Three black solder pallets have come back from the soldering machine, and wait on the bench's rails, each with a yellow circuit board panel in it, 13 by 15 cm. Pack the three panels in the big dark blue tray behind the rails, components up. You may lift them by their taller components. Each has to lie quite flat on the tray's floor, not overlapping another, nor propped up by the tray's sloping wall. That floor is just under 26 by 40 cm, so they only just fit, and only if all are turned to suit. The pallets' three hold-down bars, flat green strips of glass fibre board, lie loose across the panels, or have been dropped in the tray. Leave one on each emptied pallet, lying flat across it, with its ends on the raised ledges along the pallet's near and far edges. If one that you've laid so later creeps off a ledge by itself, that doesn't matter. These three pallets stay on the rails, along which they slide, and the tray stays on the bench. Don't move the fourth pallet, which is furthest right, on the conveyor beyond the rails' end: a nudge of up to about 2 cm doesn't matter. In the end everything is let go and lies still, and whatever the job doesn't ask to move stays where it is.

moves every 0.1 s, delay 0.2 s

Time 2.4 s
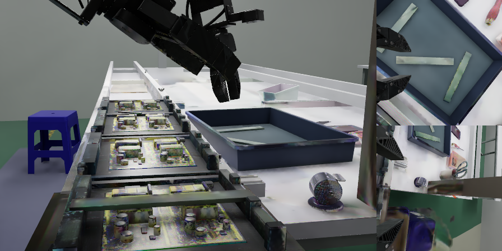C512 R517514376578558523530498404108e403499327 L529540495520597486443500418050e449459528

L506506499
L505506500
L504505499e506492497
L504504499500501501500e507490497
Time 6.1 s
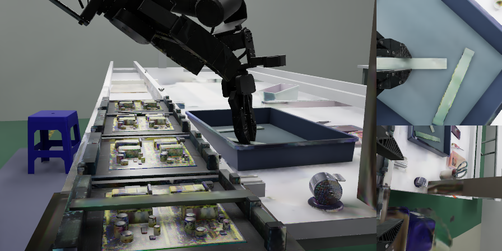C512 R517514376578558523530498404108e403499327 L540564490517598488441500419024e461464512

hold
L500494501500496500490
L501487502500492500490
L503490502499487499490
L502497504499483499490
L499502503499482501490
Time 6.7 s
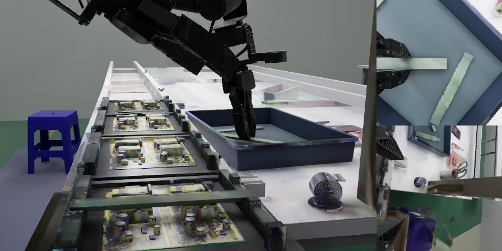C512 R517514376578558523530498404108e403499327 L540561491518598490448501414024e461464512

L501501501499482501490
L502500501498482500490
L501501501498482500490
L500502502499482500490
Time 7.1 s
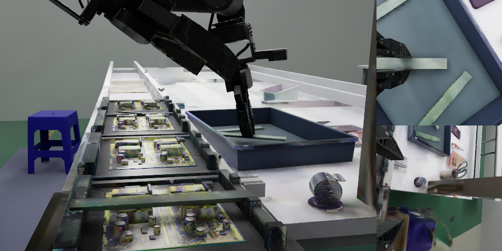C512 R517514376578558523530498404108e403499327 L541560493520598495472501404024e461468509

L500501501498482500490
L500502502498482501490e498507496
L500502503498482501490e498506497
L501502504500482500490
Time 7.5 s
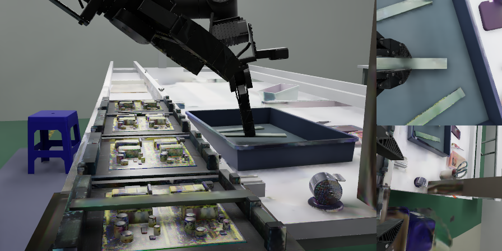C512 R517514376578558523530498404108e403499327 L541560494521598500498501400024e459473506

L501504503499482500490
L500507499498490500490
L500507500499496500490
L500506500
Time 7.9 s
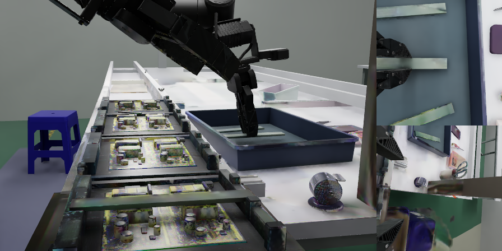C512 R517514376578558523530498404108e403499327 L542561496520598505522500402024e459476504

L499506500
L499505500
L499503500500499500525
L500502500500499500525
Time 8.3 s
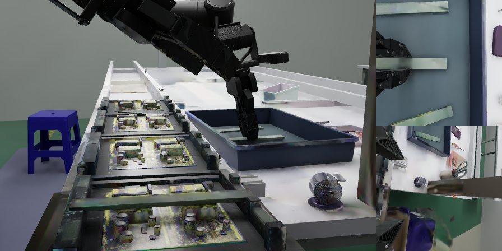C512 R517514376578558523530498404108e403499327 L542563496520598505524500403024e458477504

L500501499500500500522
L500500500500500500509
hold
hold
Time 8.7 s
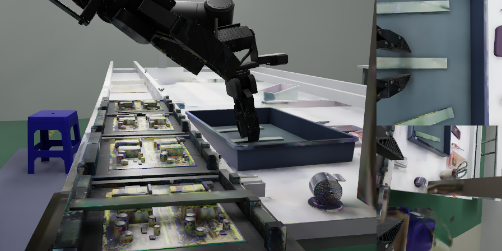C512 R517514376578558523530498404108e403499327 L542564496520598505524500403047e458477504

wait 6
R504503512500499501495 L500488500
R508506523499498502495 L500476500
R511505529500498502491 L497469503499503499500
R511503529500498502493e535509509 L492468506499505499500
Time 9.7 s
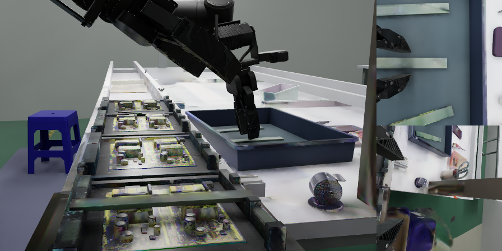C512 R518516379577559523530497405107e406501328 L542560496520598506524501403047e458477504

R509502524500498502500e531504500 L491473507500505500500
R511504522499497502493 L490474506500506500500
R511506528499497502495 L488470507500508500500
R508503522 L492480508500505499500e494487520
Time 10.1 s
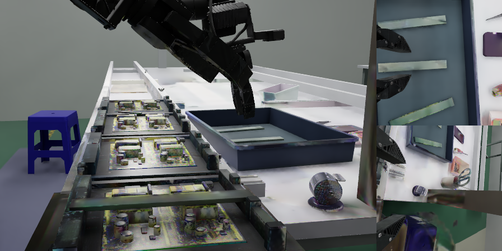C512 R522518389575562524532498405098e418505333 L539548497520598503517500402047e455476509

R508503524500498502493e525501505 L491482509500507499500e492484525
R511506527499498503494e533500507 L483479514502511500500
R513507532499497503490 L480479515501514500500
R513506534499497503493 L477484516500516500500
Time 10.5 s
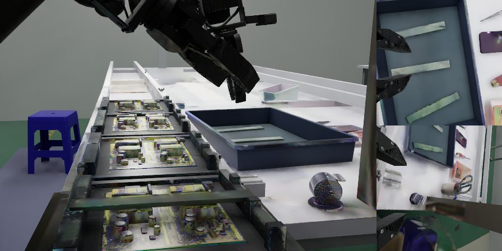C512 R525520398572565525535498406092e428507339 L534538500521598500506499400047e452471517

R512506536499497503490e532498516 L476489517500517499500e480472534
R512505535499497503493e533494510 L475492520502518499500
R512507532498497503491 L474494520502518499500
R513506533499497503493 L473495516501518500500
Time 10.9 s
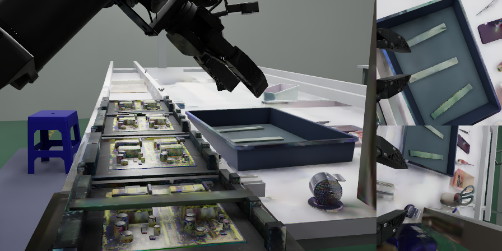C512 R530523412568569527538498408081e440507346 L524533506521598494483498402047e445464528

R512506534500497503490e528492514 L473496517501519500500
R512506533499498503493e530489510 L473497515501519499500
R513507531498497503491 L472497516501519499500e466469522
R513506533498497503493 L471498517501518500500e467472517
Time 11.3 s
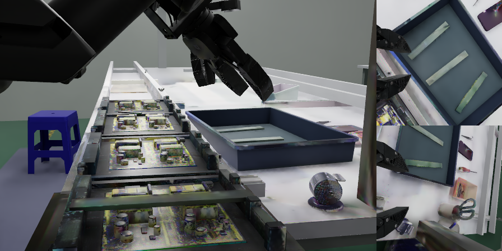C512 R535526425563572528542499409071e451505353 L514531513520597489457498410047e434454538

R512506534499498503490 L472498517501518500500
R511506534499497503493e528484513 L472499516501518500500
R511507533499497503491e530481509 L471499515500518500500
R514509528498498501494 L471499516500517501500
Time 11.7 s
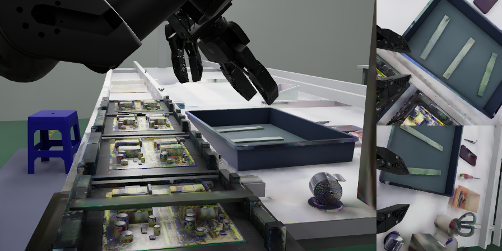C512 R540530439558576529545500411060e461500361 L503530519517597484434499425047e420445545

R512512529498498502493 L472499516500517501500
R510515531499498503500e520483517 L473499515500517500500
R510517528499498502500e519482513 L472499517500517500500
R510519521 L473499515500516500500
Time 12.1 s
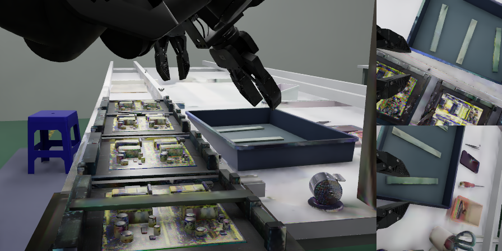C512 R544534451555578530547500412052e469494367 L492528525512597480416500445047e407441548

R506513514 L482501511500509500500
R502510511 L485501510500508501500
R503510510e510490502 L484500509500510501500
R502510509500499501500e512488501 L484500511500508500500
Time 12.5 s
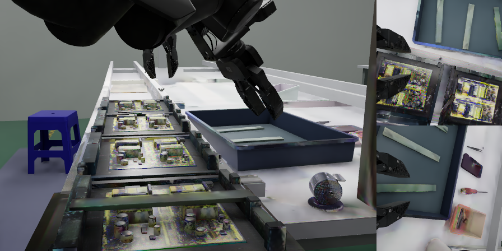C512 R548541459553579530549500413050e474490371 L484528530509597478407500463047e397439548

R505507503 L488501508500506500500
R503503500 L490501507500505501500
R501501501 L491501505500505501500
Re507493497 L492501506500503501500
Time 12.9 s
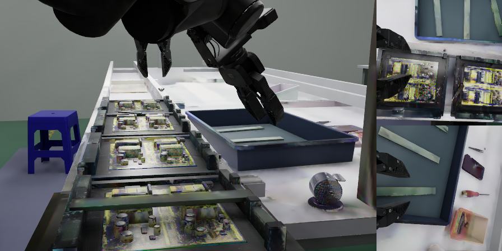C512 R549544462553580530549500413050e477487372 L479527533506597477403500475047e393438547

Re508492496 L493501505500503501500
R503500497 L494500504500503500500
R501501498 L494500504500502500500
L493501505500502501500
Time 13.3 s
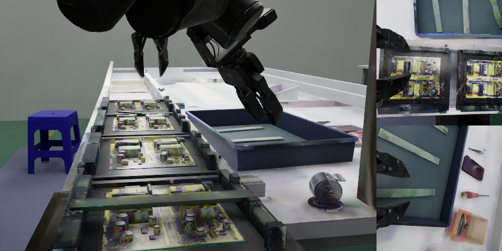C512 R549544462552580530550500413050e479485371 L476527534505597476402500481047e392437547

Re507492496 L494501504500502501500
Re507492496 L497501503
R504499496 L498501501
R501500499 L498501501
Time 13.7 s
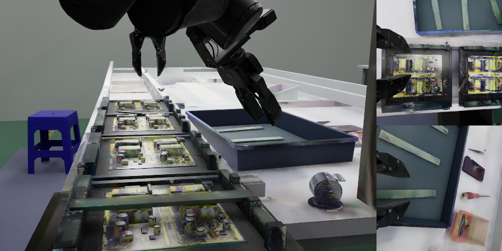C512 R548544463552580531550501413050e480484371 L475527536504597476401500484047e390437547

L498501501
L498501501
hold
hold
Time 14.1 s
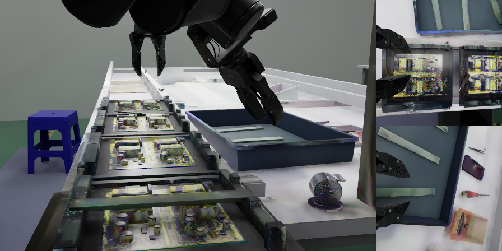C512 R549544462552580530550500413050e480483370 L475527536504597476401500484047e390437547

hold
hold
R503510501 L501510494
R507519503 L501520488
R507524505 L501526483
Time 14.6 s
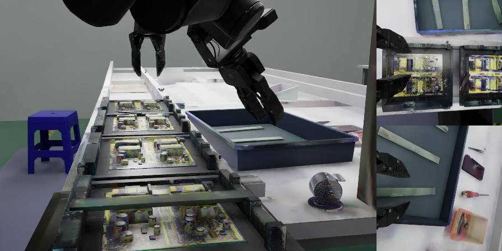C512 R549545462553579530549500413050e480483371 L474528536504597476401500483047e391437547

R506522506 L501525485
R504515504 L500518489
R502513504e504494506 L500514494
R502513504e504494506 L501512497
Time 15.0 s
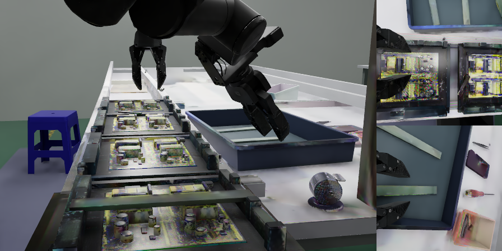C512 R552554463553580530549500413050e480483374 L475537531504597476401500483047e394439547

R502513502499498499500 L500511498
R501510502 L500509498
R500505503 L501506498
R499504503 L501505498
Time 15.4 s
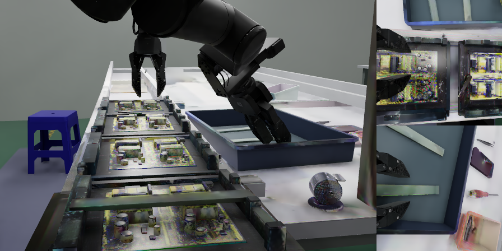C512 R554559463553580530550500413050e481482376 L475541530504597476401499483047e395440547

R499504503 L502505498
R498505503 L501506499
R498505502 L501506499
R498505503e502496503 L501506499
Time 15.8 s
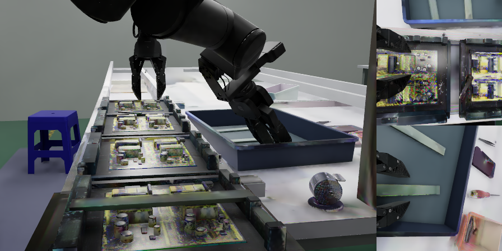C512 R554561463553579530550500413050e481481377 L475544530503597476401499483047e396441547

R498505503e503495503 L501505498
R500503501 L501504498
R500501501500500500460 L501502499500500500460
R499500501500500501460 L501501499500500499460
